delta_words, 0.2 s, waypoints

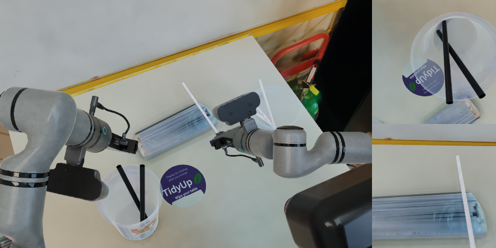R 88 889 515, -30 79 54, 87 0 49, 4. L -121 716 388, 22 92 34, -95 13 27, 20. Camera 973, 0 85 53, 100 0 0

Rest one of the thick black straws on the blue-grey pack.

R down 6 tipaway 0 close 1 L right 2 down 6 near 4 tipaway 0 close 1
